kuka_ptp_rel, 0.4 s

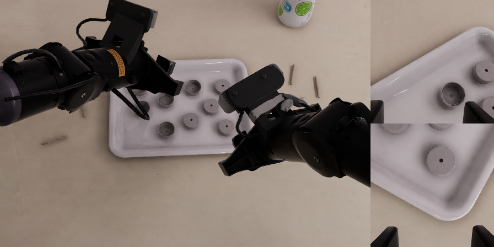R joints 38 91 -43 -2 26 3, 262 -109 103, 35 22 -91, 57 -82 3, 43. L joints -37 101 -58 9 6 -14, 381 49 125, 58 -41 -70, -50 -86 8, 51. Camera 6 -1 696, 42 -1 -91, 4 -100 3

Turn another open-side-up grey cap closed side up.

R: PTP_REL {A1 -0.17, A2 7.23, A3 -7.74, A4 9.42, A5 2.50, A6 -18.41}
R: GRIP(44.3)
L: PTP_REL {A1 4.51, A2 -5.57, A3 6.27, A4 2.34, A5 -9.78, A6 -4.92}
L: GRIP(52.0)
